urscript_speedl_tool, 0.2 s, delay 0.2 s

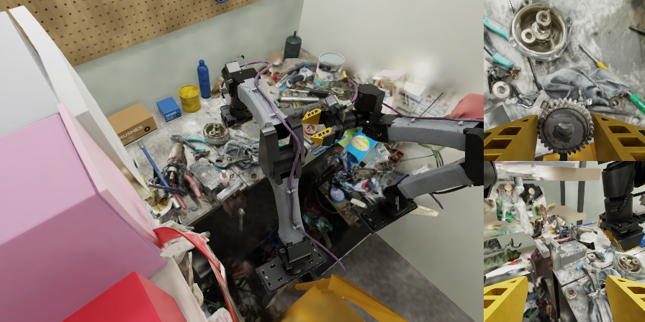R 211 575 538, -98 9 -20, -20 1 98, 65. L -23 661 647, -12 95 27, 92 1 39, 42. Camera 827, 0 81 58, 100 0 0

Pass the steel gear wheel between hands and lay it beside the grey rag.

speedl(in_tool([0.003, 0.001, -0.001, 0.00, 0.00, 0.00]), a=5) # right
rq_move(76) # right
speedl(in_tool([0.050, 0.067, 0.094, -0.06, 0.16, 0.18]), a=5) # left
rq_move(156) # left
